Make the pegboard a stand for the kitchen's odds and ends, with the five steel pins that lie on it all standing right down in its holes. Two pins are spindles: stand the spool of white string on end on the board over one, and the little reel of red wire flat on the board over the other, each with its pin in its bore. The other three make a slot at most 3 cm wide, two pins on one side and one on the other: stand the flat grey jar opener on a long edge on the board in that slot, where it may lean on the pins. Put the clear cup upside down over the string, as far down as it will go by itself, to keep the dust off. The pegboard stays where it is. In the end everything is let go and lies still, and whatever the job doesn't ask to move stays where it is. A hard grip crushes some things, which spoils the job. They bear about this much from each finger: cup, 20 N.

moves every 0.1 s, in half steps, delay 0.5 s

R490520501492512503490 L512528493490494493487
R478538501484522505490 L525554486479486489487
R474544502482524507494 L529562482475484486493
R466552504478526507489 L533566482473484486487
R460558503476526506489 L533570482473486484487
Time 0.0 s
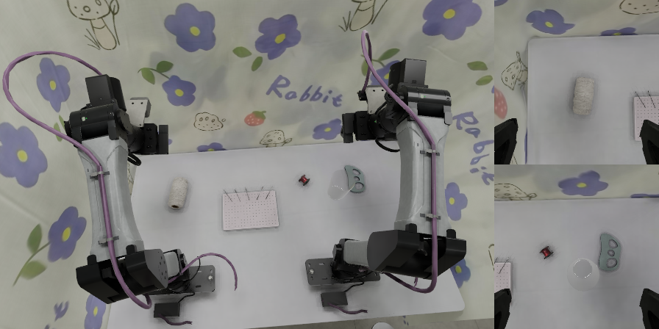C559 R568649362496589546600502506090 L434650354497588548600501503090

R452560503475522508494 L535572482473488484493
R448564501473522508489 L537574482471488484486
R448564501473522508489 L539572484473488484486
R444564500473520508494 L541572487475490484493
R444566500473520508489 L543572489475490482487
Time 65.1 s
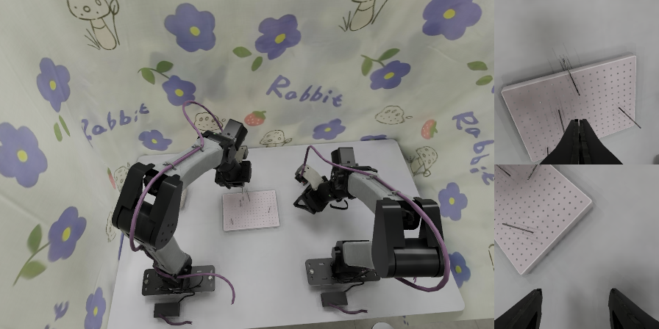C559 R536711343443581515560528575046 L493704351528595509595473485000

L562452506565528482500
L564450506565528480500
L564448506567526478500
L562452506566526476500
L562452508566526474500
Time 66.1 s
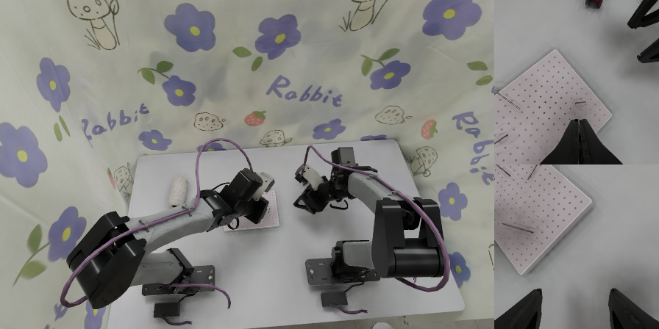C559 R536711343443581515560528575046 L509704336550576540575484436000

L535460518535508478500
L533456518531506478500
L525468514527504484500
L519474511521502487500
L517470511519502487500
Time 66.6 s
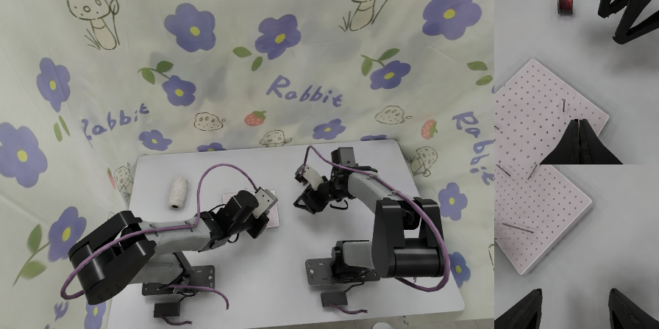C559 R536711343443581515560528575046 L511711332561565546564494423000

L517468513517500487500
L513476511515500489500
L511480509513500491500
L511482509512500493500
L511480509512500493500
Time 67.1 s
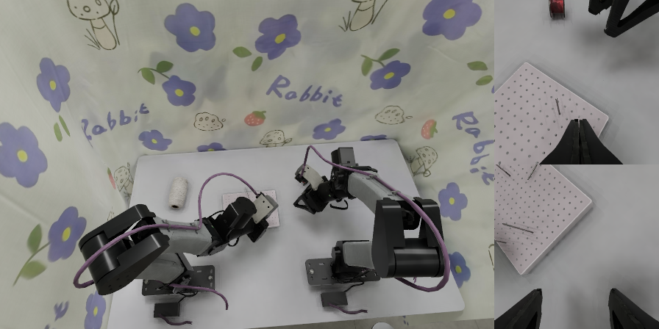C559 R536711343443581515560528575046 L512712332564561547561497421000

L511480509512500493500
L512480507512500493500
L511480509512500493500
L511480509510500493500
L511480509510500493500
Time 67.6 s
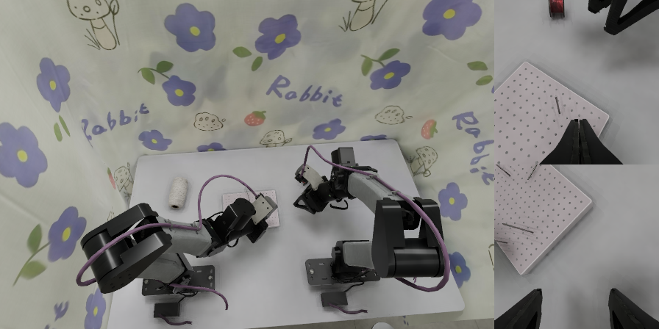C559 R536711343443581515560528575046 L512713331564560548561498421000

L510482507510500495500
L509482509508500495500
L507484508506500494500
L506488506504500496500
L504492504
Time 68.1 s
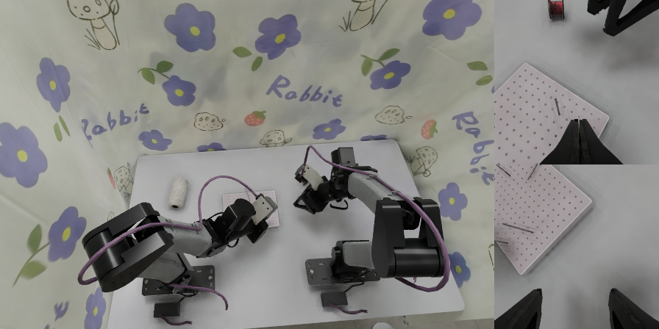C559 R536711343443581515560528575046 L512713331564559548561499421000

L502496502
hold
hold
hold
hold
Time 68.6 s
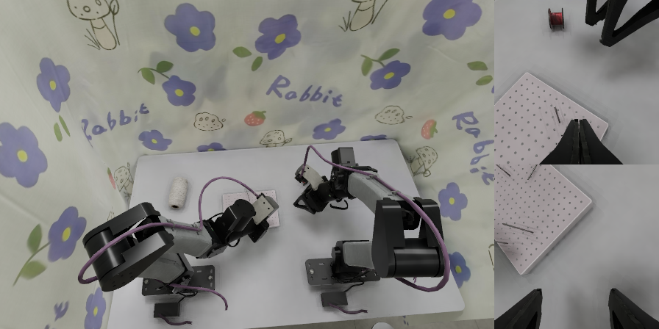C559 R536711343443581515560528575046 L513711332566556550560500420000

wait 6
L500500502
hold
L502502502
L502504500
L502506500
L502508500
L502506500
hold
hold
hold
hold
L498504498
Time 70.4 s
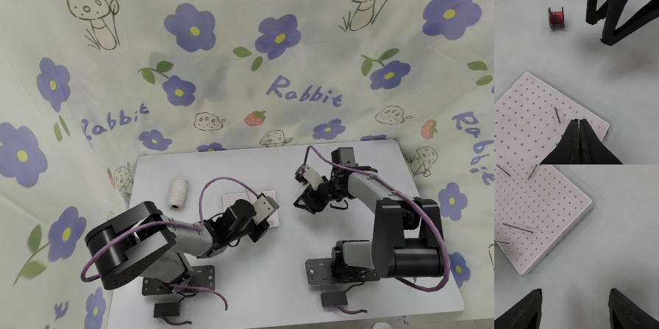C559 R536711343443581515560528575046 L513712332566557550560500420000

L498504498
L496504498
L496506496
L496504496
L496504496
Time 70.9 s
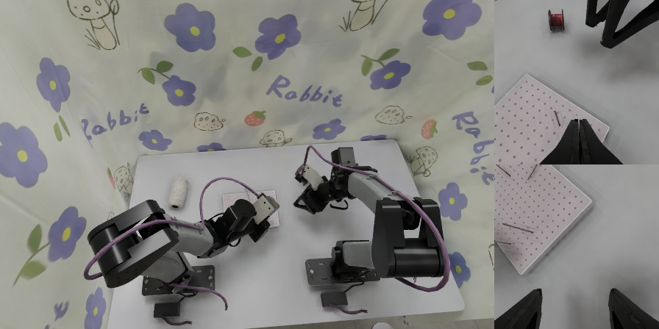C559 R536711343443581515560528575046 L514711333566556550560500420000

L496504498
hold
hold
hold
hold
L498502500502500502500
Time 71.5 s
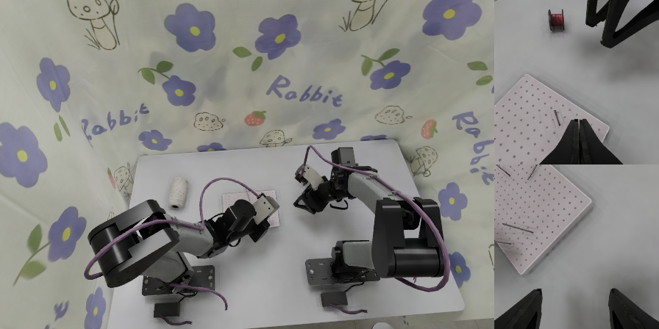C559 R536711343443581515560528575046 L514712332566556550560500420000

hold
L498502500504502502500
hold
L500502502
L502502502
L502502502
L502504502
L502504502
L500504502
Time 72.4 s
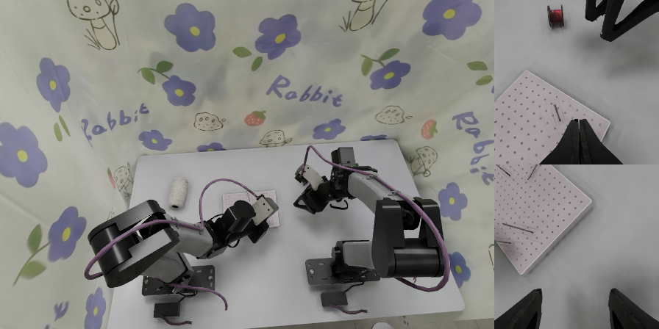C559 R536711343443581515560528575046 L513712332566556550560502420000

L500506500
L498508500
L498508500
L500506500
L500504500
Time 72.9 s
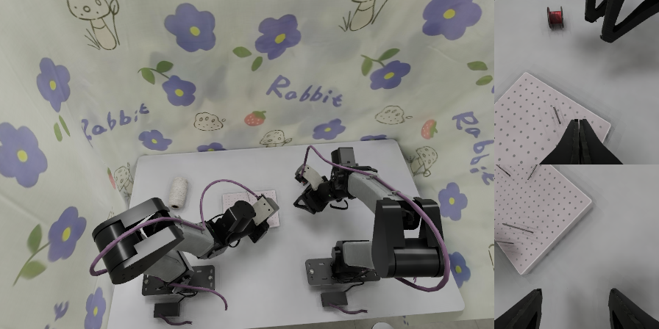C559 R536711343443581515560528575046 L514713332566556550559502420000

hold
hold
hold
L504494502502500494500
L508488504507500488500
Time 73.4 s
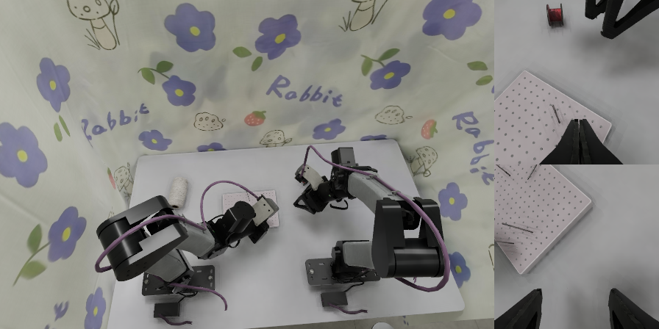C559 R536711343443581515560528575046 L513714332566556550560502420000

L506488504507500486500
L506488504507500486500
L504488504507500486500
L504490502505502488500
L502494500503502490500
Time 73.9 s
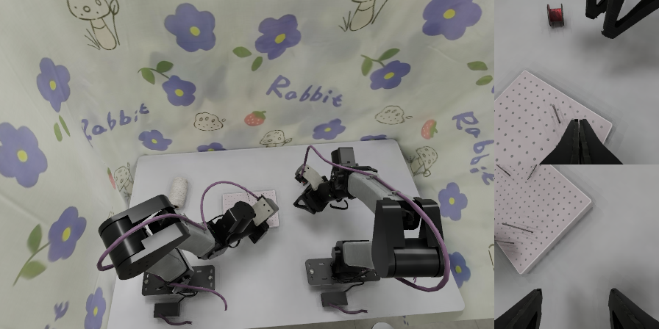C559 R536711343443581515560528575046 L513714332566555551560502420000

L500500500
L500502500498500496513
L498504498498500500513
L498506498496500502509
L498506498
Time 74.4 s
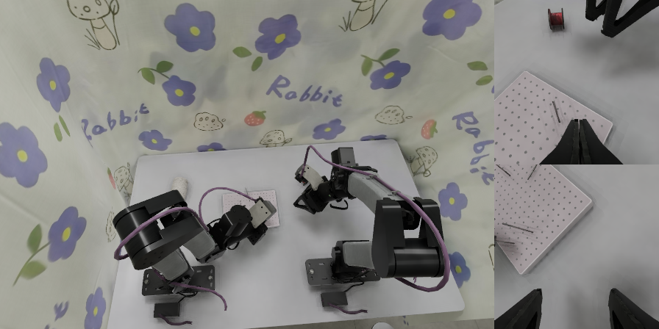C559 R536711343443581515560528575046 L513714332569550553560502420000

L498506498
L498506498496502500500
L496506500
L494506502496502502500
L488510499492502505500
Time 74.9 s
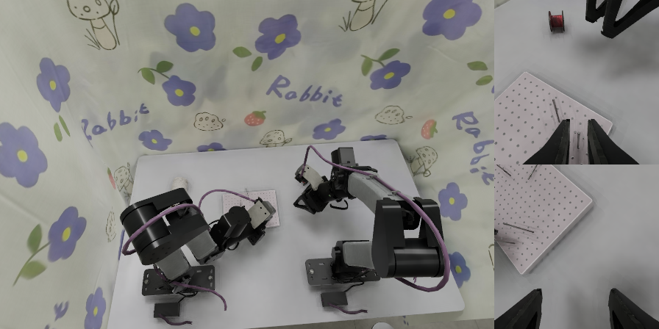C559 R536711343443581515560528575046 L513715332569549553560502420012

L484512495489502511500
L479508491483498517500
L475506486477494521500
L479494491469488520500
L478488493465482520500
L479482491459476519500
L475480488455472519500
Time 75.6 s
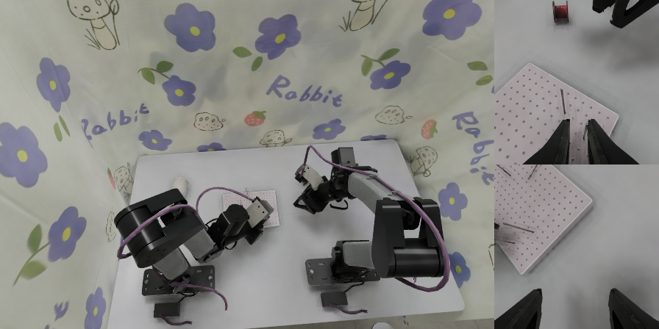C559 R536711343443581515560528575046 L510716332567554552561501420012

L476480493451472519500
L478478497451472517500
L478486507451472517500
L473494514451472517500
L469508518449472517500
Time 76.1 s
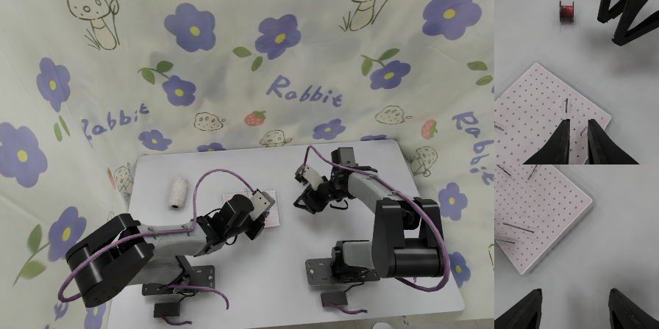C559 R536711343443581515560528575046 L510707333560564548567492426012

L467512518449472517500
L467512518449472515500
L469510518449474515500
L469508518447474515500
L469506518447472515500
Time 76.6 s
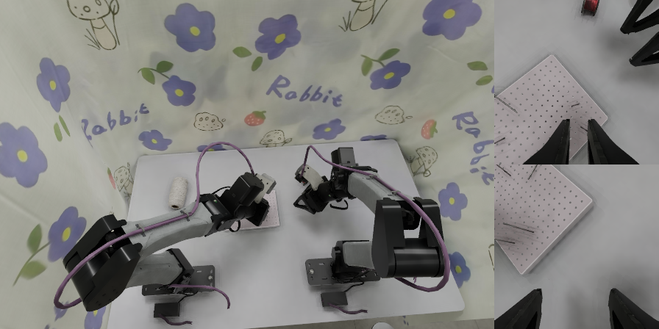C559 R536711343443581515560528575046 L508702338546580539580482442012

L469506514447472515500
L467506512447472515500
L465506510445472517500
L465506508445470517500
L466504506445470517500
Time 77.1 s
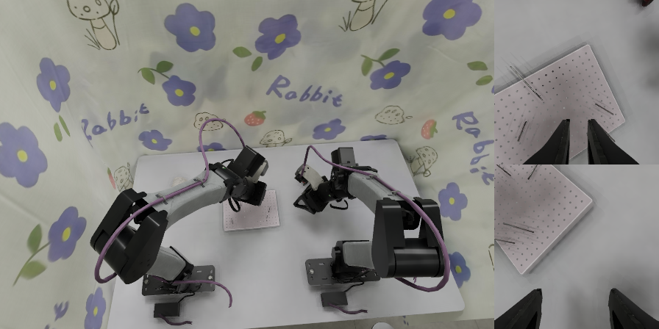C559 R536711343443581515560528575046 L503704346532592522591477464012

L466506502443470516500
L472510500443468516500
L476514495445468515500
L483522485445468515500
L485528477443468516500
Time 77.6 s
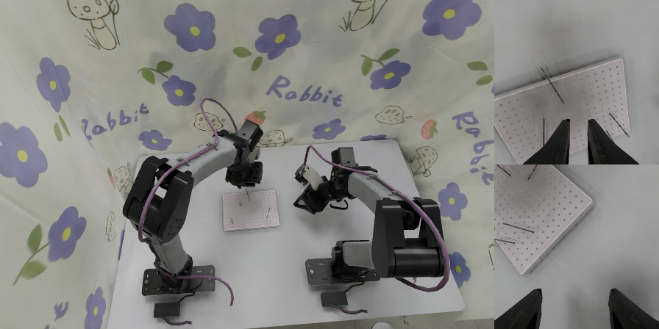C559 R536711343443581515560528575046 L498706355521598501597479487012

L490530471445468517500
L490526467449470515500
L490516465453474513500
L490502469463480510500
L492498475472486506500
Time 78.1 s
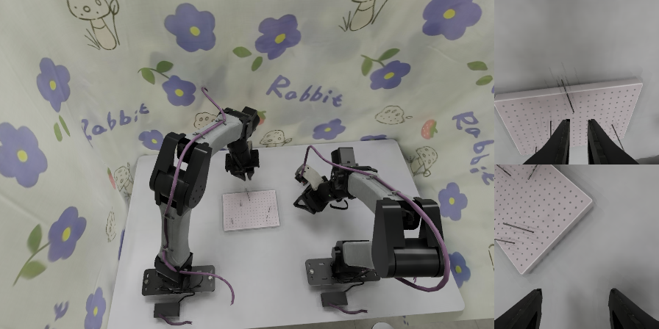C559 R536711343443581515560528575046 L496711361515597479599487510012

L492498475476488506500
L493502482478490507500
L493508484480490507500
L493508486480490505500
L491502483480492505500
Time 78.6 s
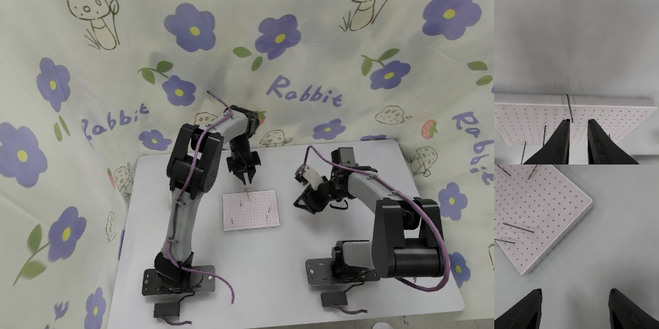C559 R536711343443581515560528575046 L495717361513592464597495523012

L493496484482492505500
L491492479484494505500
L492492475484494505500
L492492475484494505500
L492492475484494505500
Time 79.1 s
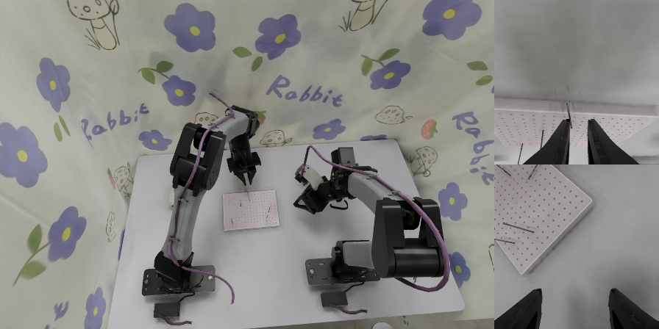C559 R536711343443581515560528575046 L496720362513591461597497525012

L491492477484496503500
L493494482488496503500
L495496488492498501500
L499496492
hold
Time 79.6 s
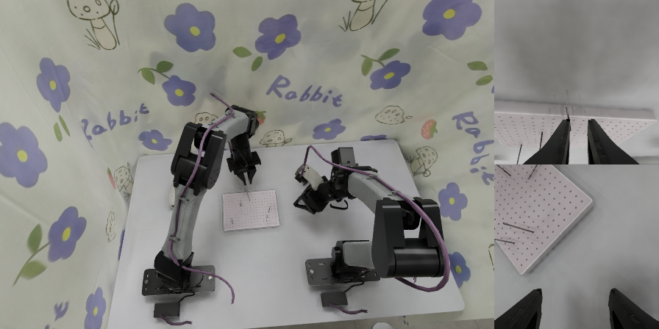C559 R536711343443581515560528575046 L496720361513590459596498526012

hold
hold
hold
L502512504
L502520506504500498500
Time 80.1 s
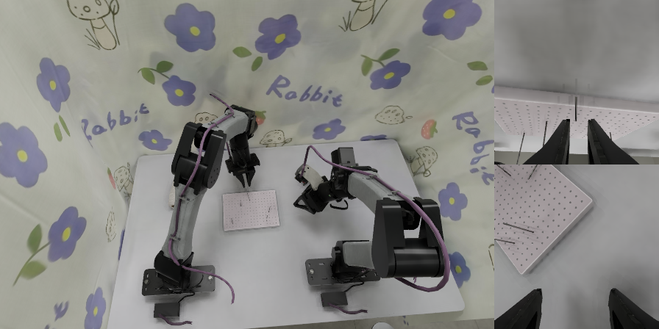C559 R536711343443581515560528575046 L495719359513588454596500528012

L502520506
L502524506
L498526502
L498530500
L496532498498500502500
L496530496
L494526496
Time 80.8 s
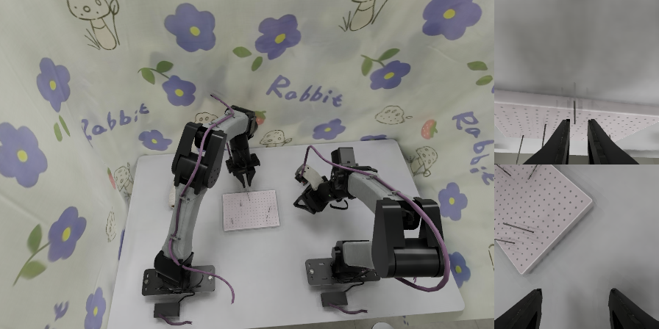C559 R536711343443581515560528575046 L495720360513589456596500528012

L496518496
L496514498
L496512500
L496510500
L496510500
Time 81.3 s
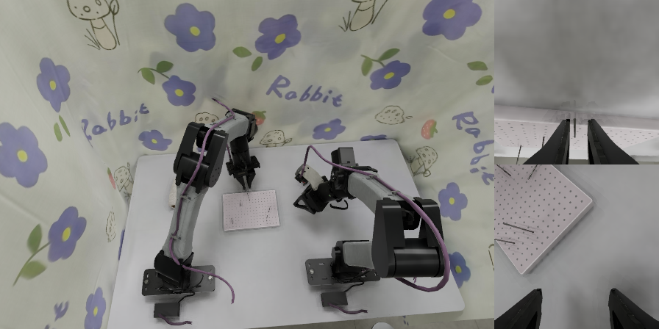C559 R536711343443581515560528575046 L495724359513588454596500528012

L498508498
L498506500
hold
hold
hold
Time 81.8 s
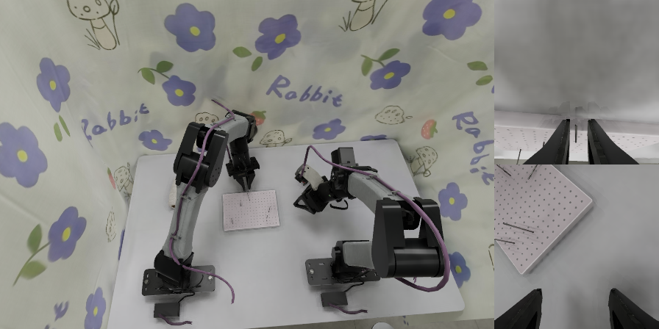C559 R536711343443581515560528575046 L494725359513588455596500528012

hold
hold
L498500498498500500495
L498500498498500500495
L498500498500500500495
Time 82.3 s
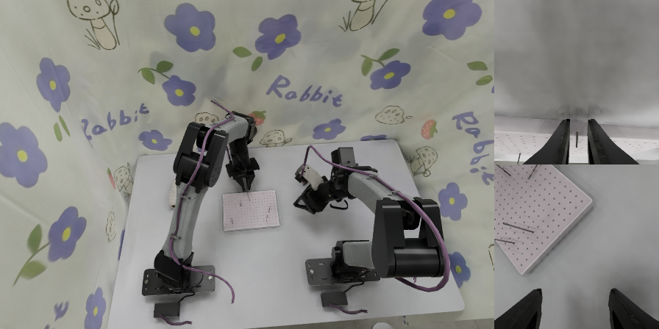C559 R536711343443581515560528575046 L494726359513588455596500528012

L500500498500500500495
hold
hold
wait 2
L502488504506504500505
L502478506510506499500
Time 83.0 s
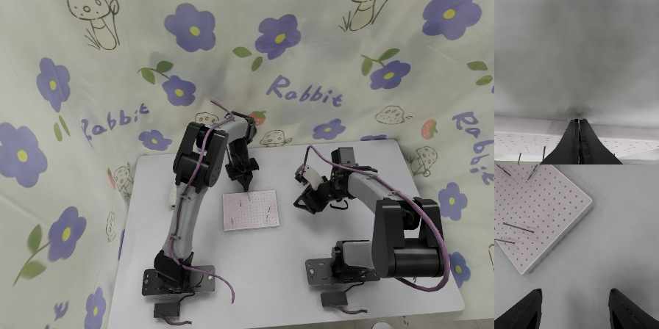C559 R536711343443581515560528575046 L494726359513588455596500529000

L505470510522512495500
L509462517533516492500
L514452525547522489500
L524444534555528485500
L526442532559530486500
L526444534561532486500
L526446530561530486500
L526446530561530486500
L530444530561530484500
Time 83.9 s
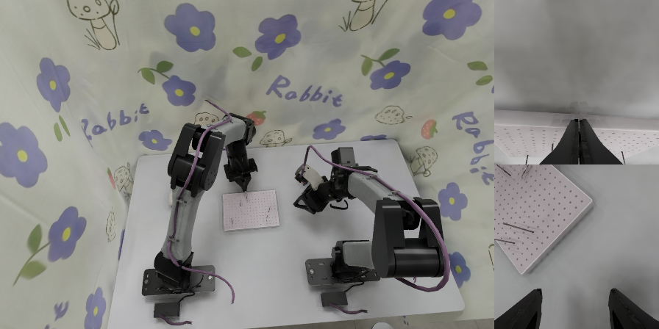C559 R536711343443581515560528575046 L493722358512593465597495522000

L534440530563530484500
L536438528563530484500
L540436527563530484500
L542434527563530484500
L543434525565530484500
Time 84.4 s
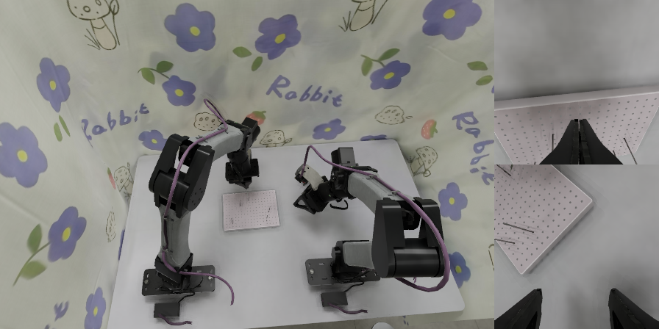C559 R536711343443581515560528575046 L495715357515598491599485502000

L543432525565530482500
L545428523565530482500
L547424525567530480500
L549422525567530480500
L547420523567528480500
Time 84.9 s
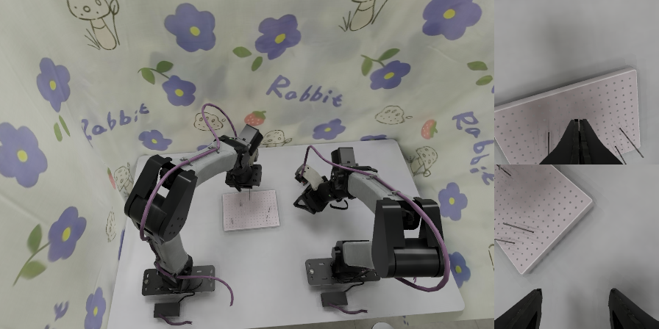C559 R536711343443581515560528575046 L499708354523596517596481478000

L549418525567528480500
L549422523566526478500
L549428523566526476500
L547440523562522476500
L547450523560520474500
